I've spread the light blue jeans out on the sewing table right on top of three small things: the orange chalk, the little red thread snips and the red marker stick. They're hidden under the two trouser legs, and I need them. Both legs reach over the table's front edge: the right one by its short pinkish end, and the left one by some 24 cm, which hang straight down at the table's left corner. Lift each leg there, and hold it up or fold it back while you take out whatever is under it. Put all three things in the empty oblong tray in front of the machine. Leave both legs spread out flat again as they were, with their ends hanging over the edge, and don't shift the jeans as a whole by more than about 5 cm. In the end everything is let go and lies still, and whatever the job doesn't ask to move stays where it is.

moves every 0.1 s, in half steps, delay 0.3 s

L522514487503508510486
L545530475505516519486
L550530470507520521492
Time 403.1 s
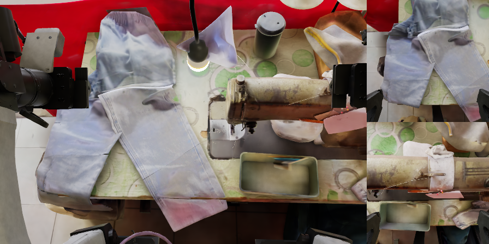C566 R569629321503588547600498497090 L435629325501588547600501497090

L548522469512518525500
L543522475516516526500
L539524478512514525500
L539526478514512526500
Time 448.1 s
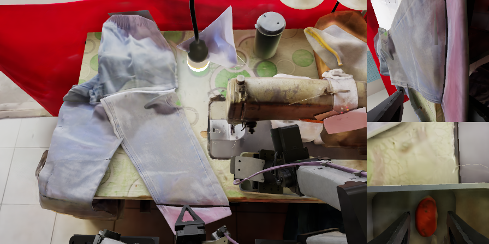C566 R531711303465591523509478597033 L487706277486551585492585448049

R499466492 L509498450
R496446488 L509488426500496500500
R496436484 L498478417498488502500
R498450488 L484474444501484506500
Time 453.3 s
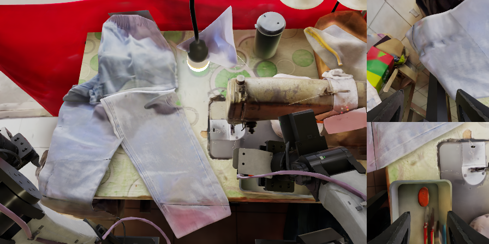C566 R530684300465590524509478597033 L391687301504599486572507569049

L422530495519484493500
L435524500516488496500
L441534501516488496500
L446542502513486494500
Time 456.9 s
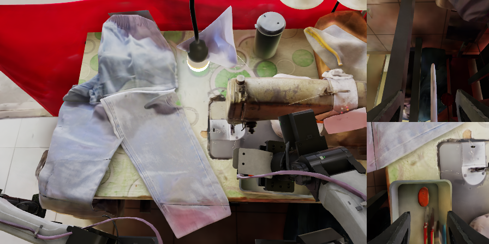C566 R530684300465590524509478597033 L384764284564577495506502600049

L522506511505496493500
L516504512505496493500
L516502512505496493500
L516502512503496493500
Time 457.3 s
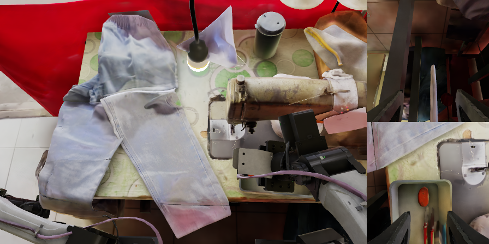C566 R530684300465590524509478597033 L386765284564576495506502600049

L516500512503496493500
L514500510503498495500
L509498507
L505498503
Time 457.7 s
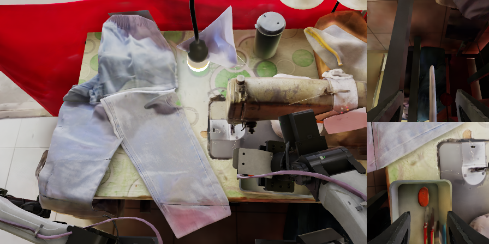C566 R530684300465590524509478597033 L386766284565576495505502600049

L504498499
L504498499
L504498497
L504498497
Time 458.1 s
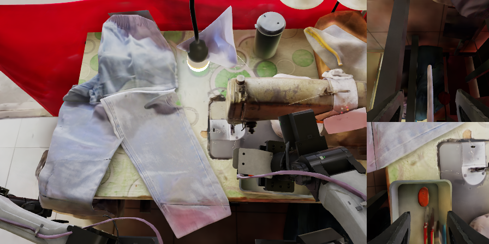C566 R530684300465590524509478597033 L387766285565576497504500600049

L504498497
L504498497
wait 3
L502498498500500498460
L500498498500500498460
L500498500500500498470
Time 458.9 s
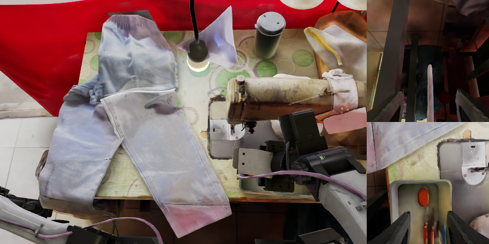C566 R530684300465590524509478597033 L388766285566575497504500600049

L500498500500500500490
L500500500500500500494
L500500500500500500495
hold
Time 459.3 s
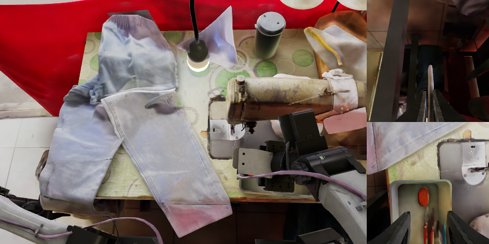C566 R530684300465590524509478597033 L388766285566575497504500600006

hold
L498472488492500499497
L499444478486500500497
L498418470478500499497
L487396470476500504497
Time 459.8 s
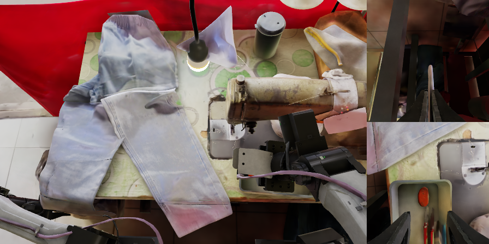C566 R530684300465590524509478597033 L388766285566575497504500600004

L478386475474502504497
L487380478472500500497
L489382483472500500497
L492382487472500500497
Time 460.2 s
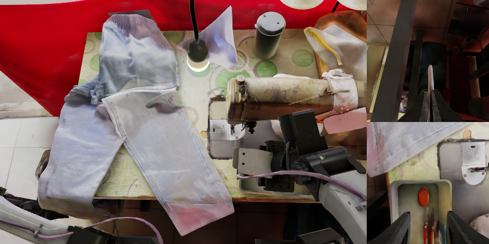C566 R530684300465590524509478597033 L389758282566575492503508600004

L493378497472498500497
L494378501474498500497
L497378505476498500497
L499378504476498500497
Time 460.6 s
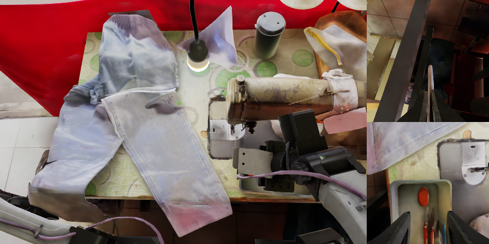C566 R530684300465590524509478597033 L387744280566573482504520598004

L499378508482496501497
L500376512488496500497
R478504499496500503500 L499376518498496500497
R455506499493498505500 L497378523504496499497
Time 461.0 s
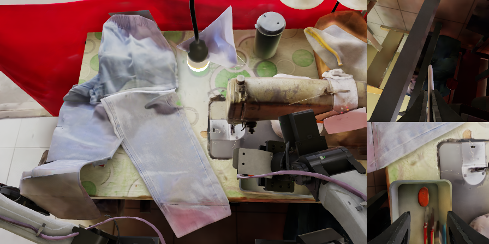C566 R530684300465590524509478597033 L387730282565571475504530595004

R437510499491500507500 L496380531520496499497
R432506508492504511500 L498384539532496499496
R431504512494508513500 L499398559544494499496
R429504515494508513500 L499414577552494498496
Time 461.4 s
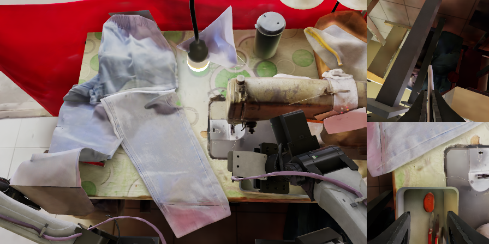C566 R525685298463591518506482598033 L387715284565571473504532595004

R427502513494508515500 L498438593548494499496
R425502513494506517500 L499456603544494499496
R423500513492506517500 L500466611538492500496
R419500514492506517500 L500474609532492499496
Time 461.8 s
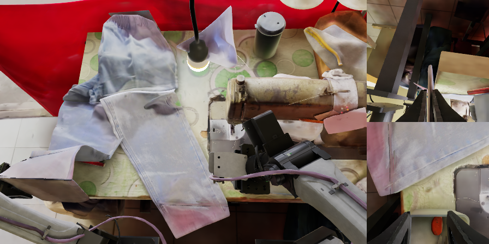C566 R517687297461591513505488599033 L386705289566574484505517598005

R441496513496506515500 L497482577522492501496
R445496512496506515500 L496494569518492499496
R451498509496504515500 L495500561516492500496
R447500508494502515500 L494502566516494500496
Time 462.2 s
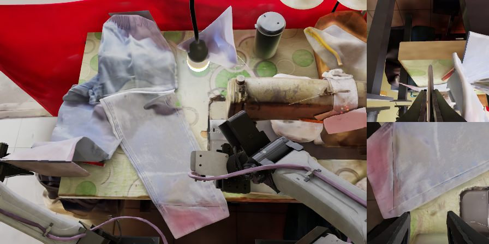C566 R506689297457590508505494600033 L387700304566575497505499600005

R458496506496502513500 L493500552512492500496
R463494508498502512500 L495498545512492500496
R465494507498502510500 L496496541510492501496
R466496505498502510500 L495498547512492500496
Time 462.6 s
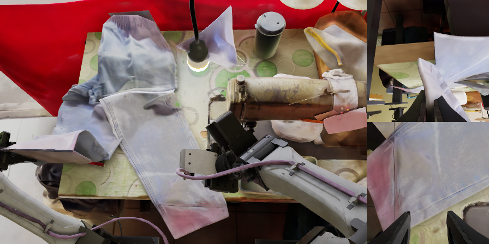C566 R499690297454589505506497600033 L387701314567574503505491599005

R470498504497502509500 L495498549514490500496
R472496504497502509500 L495496549514490500496
R473496506499500508500 L495496547514490500496
R473496506499500510500 L495498549514488500496
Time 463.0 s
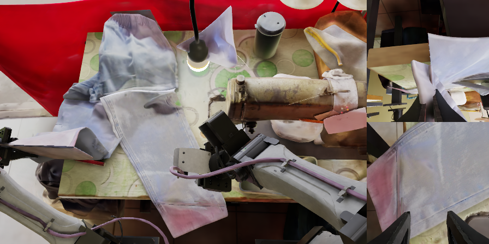C566 R495690297452588504506499600033 L387701316567574503506491599005

R474496504499500510500 L495498547514488500496
R478496503499500508500 L494498543514488500496
R482496505499500506500 L494498541514488500496
R487494506499502506500 L493496537512488500496
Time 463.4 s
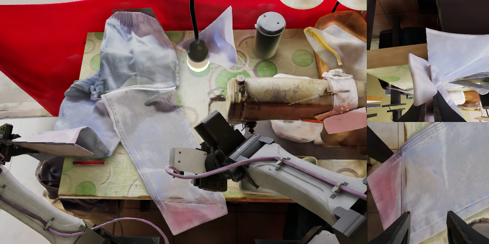C566 R493691297451587503506500600033 L387701319567574504507489599004

R488494504499502506500 L493496535512488500496
R490496503499500506500 L493496535512488500496
R490496503 L493496535512488500496
R492498503 L493496533512488500496
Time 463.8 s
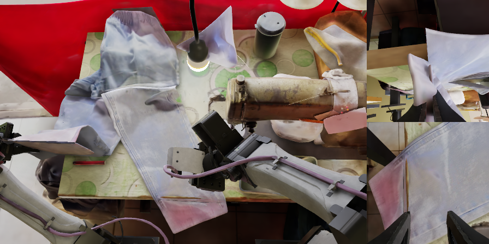C566 R491691297450587503506500600033 L387701320567574504507488599004

R494498503 L494498527510490501496
R496498503 L493500519508492501497
L494500511504494501497
L495500505
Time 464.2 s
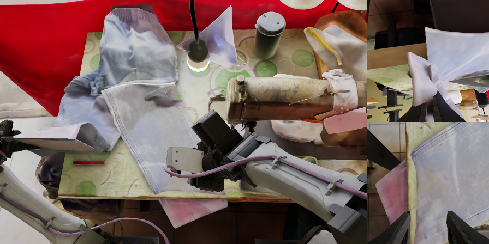C566 R491690297449586502506501600033 L387701322567574507505486599004

L496500503
hold
hold
hold
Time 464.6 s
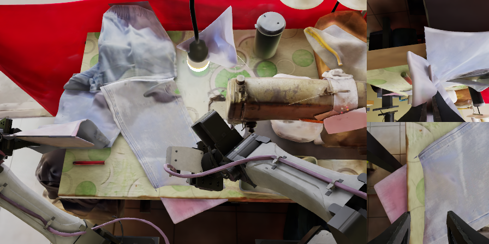C566 R490690298448585502506501600033 L387701324567574511502484599003

R473504506504500501500
R443510510509498503500
R425512515513496504500
R418512522517498506500
R418510530521502507500
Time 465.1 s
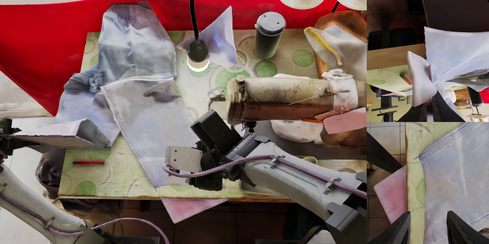C566 R490690298447585502506501600033 L387701324567574511501484599003

R420508532521502507500
R418508530521502507500
R416508533521502507500
R418508532521502507500
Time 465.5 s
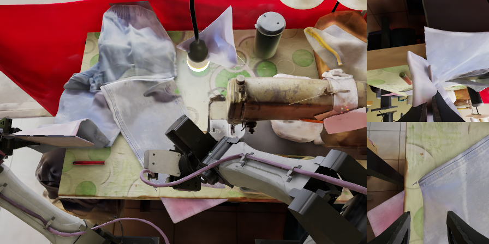C566 R475694298445583503501497600033 L387701325567574512501484599003

R418510530519502507500
R418510532519502505500
R422510530517502506500
R420514532517502504500
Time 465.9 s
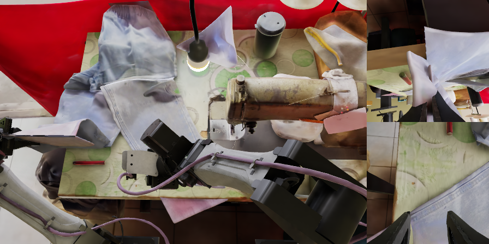C566 R462696301442581508499490600033 L387701325567574512501484599003

R424516532512504502500
R430518531510504501500
R453512521510504501500
R464512517508504499500
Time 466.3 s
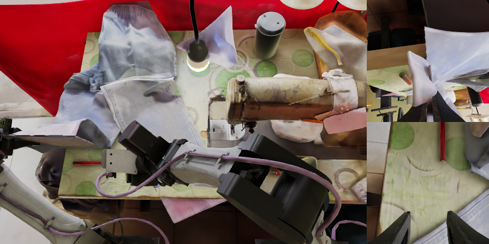C566 R450698304440579511498485599033 L387701325567574512501483599003

R470514515506504499500
R468516517506504497500
R474516514504504497500
R479516511503504495500
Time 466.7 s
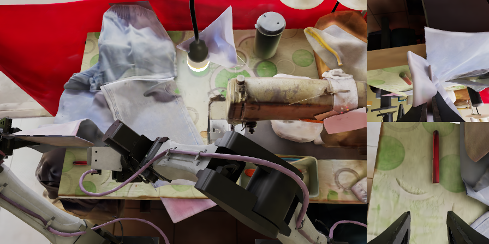C566 R440700308438578513498482598033 L386701325567574512501483599003

R487516506503504495500
R491516505503504493500
R490518503503504493500
R489518506503504493500
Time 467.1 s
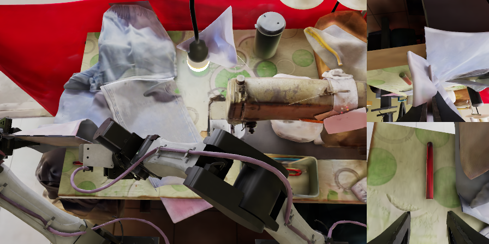C566 R435701310437577514499481598033 L386701325567574512501483599003

R493516505503504493500
R500516502501504494500
R504514501501504494500
R506512501503502493500
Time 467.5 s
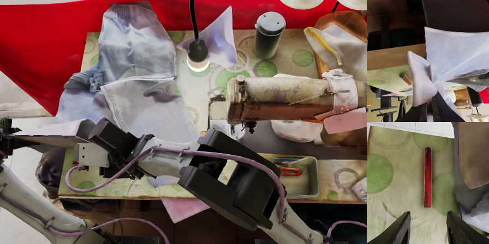C566 R432702311437577514499481598033 L386701325567574512501483599003

R506512501503502493500
R504512501503502493500
R504512499
R502508500
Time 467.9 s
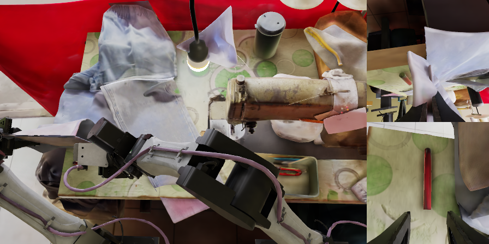C566 R431702311438577514499481598033 L386701325567574512501483599003

R502504500
hold
hold
hold
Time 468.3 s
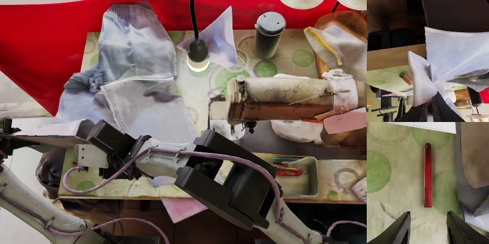C566 R432704311440578515499480598033 L386701325567574512501483599003

hold
R488512502
R478524503
R474532504
R482524503
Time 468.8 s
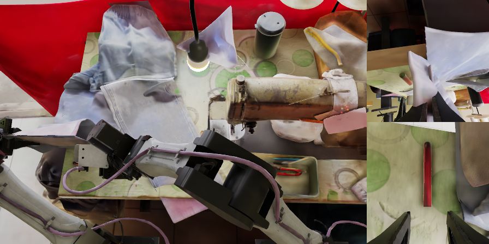C566 R432704311440578516500480598033 L386701325567574512501483599003

R482514505
R481506507
R479504507501500506500
R481508505
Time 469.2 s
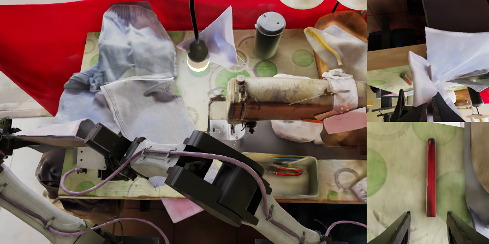C566 R429710311441580515499481598033 L386701325567574511501483599003

R480510503
R480508503
R480506503
R484502502
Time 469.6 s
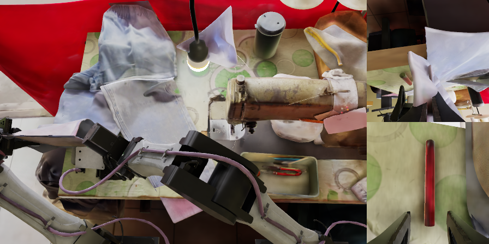C566 R427712312441580515499481598033 L386701325567574511501483599003

R488500502
R494500501
R494500501
R494500501
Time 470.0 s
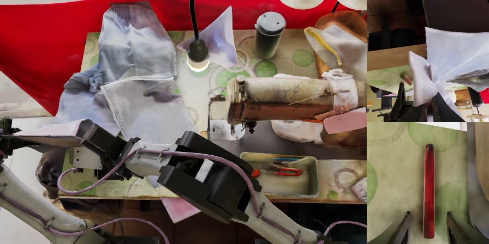C566 R425713312441579515498480598033 L386701325567574511502483599003

R494500501
R496500499
hold
hold
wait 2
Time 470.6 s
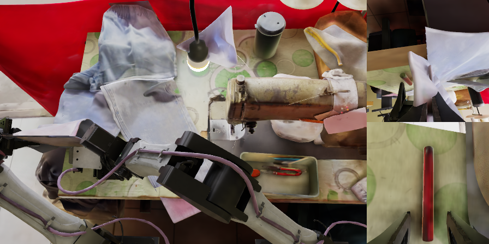C566 R425713313440578515499480598033 L386701325567574511502483599003

hold
R500500500500500500473
R502502500500500500473
R502502500500500500488
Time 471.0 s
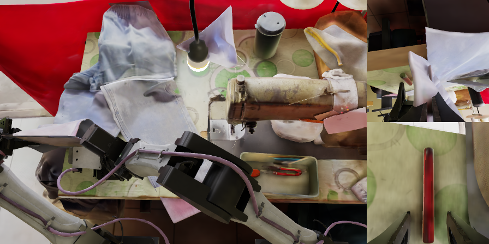C566 R425713313440578515499480598033 L386701325567574511502483599003

R500502498
R502502498
hold
R514486496
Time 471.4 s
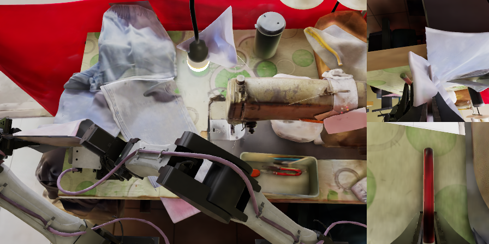C566 R424713313439578515499480598010 L386701325566574511502483599003

R525468492
R549450487
R566434482
R561424487
R559420489
R568426492503500506491
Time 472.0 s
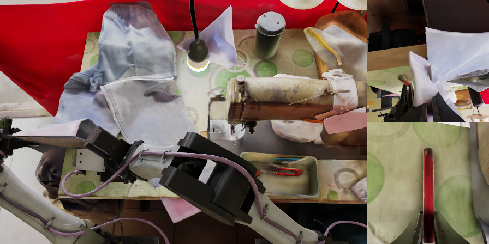C566 R429712310441579515499481598010 L386701325566574511502483599003

R581436490
R558446497505498505491
R553446500507498507491
R557448500507496507491
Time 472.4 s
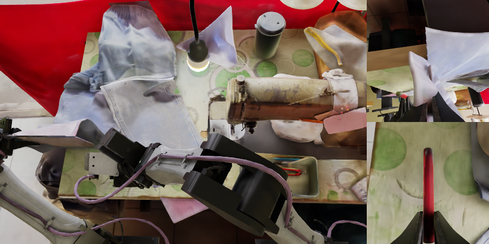C566 R441706306442580514499482598009 L386701325566574511502483599003

R576450495507498503491
R559452499507498505491
R557454502507498503491
R564460499506498499491
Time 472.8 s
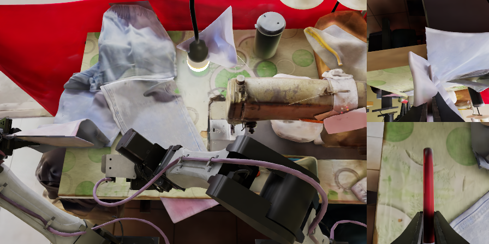C566 R452703303443581514500482598009 L386701325566574511502483599003

R584464496505498495491
R568468496505498495491
R570470496505498495491 L501500478496500501497
R578476493503498491491 L501498455492502499497
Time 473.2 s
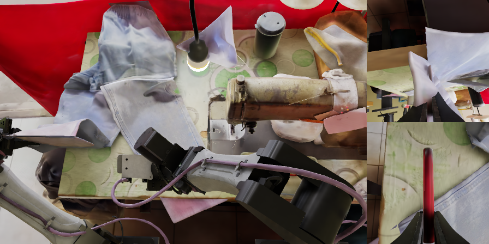C566 R462699303444581516501481598009 L386701325566574511502483599003

R596478490502498490491 L505498437486504500497
R576480493503498491491 L503496441486504500497
R575482489503496491491 L505494437486506500497
R581484486502496490491 L504494433486506500497
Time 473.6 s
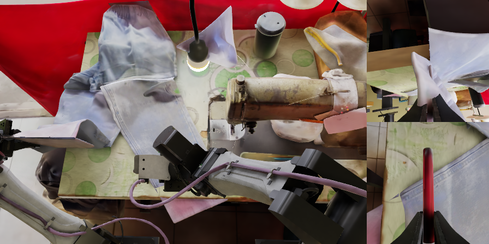C566 R473696302447583519501479598009 L386701323566574511502485599003

R597484484500498488491 L504492420486508498497
R577484487501498490491 L504494433488508500497
R577486485500496488491 L504494433488508500497
R582490480500496488491 L503494427486508498497
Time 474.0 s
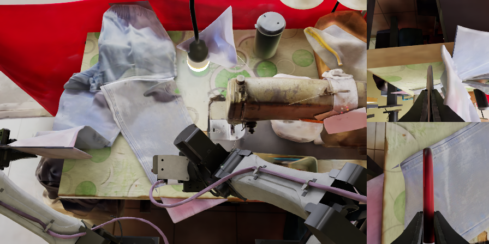C566 R485694301450584521501477597009 L386701315566575506502490599003

R600490477500496486491 L504494419486510498497
R578492478498496488491 L504494433488510498497
R577494476496494488491 L506500430486510498497
R583498474496494488491 L506506428484510498497
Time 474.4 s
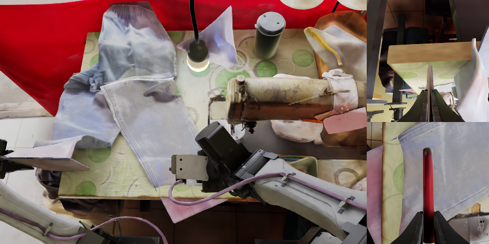C566 R497692301454586523502475597009 L386701306566575502502495600003

R599496469496496488491 L506510418480510499497
R575496471497494490491 L506508432484510498497
R570500465497492490491 L506518432486512498497
R577506462494492489491 L506526430490512498497
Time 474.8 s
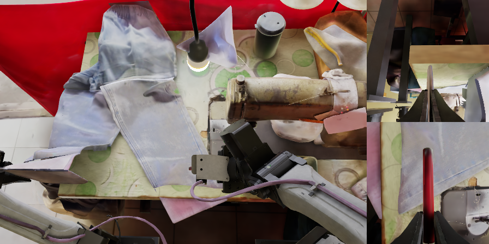C566 R509690301459587525503474596009 L385702298566575498503500600003

R582506464495494491491 L506532428491512497497
R583504461495492491491 L503546425495512497497
R581506458495488491491 L503560427502514498497
R561506459493488493491 L505556439504514497497
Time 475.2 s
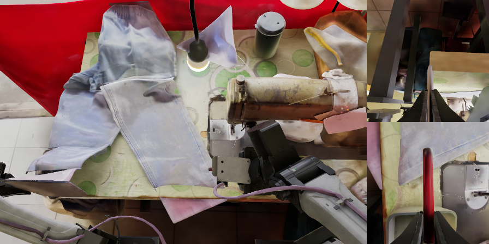C566 R521690300463589527504472596010 L385705290565575494503506600003

R554508458493486495491 L503570439506514497497
R554510458493486497491 L503582437510516497497
R543508461494490499491 L504572445507516495497
R537512464496488499491 L506580445512516496497
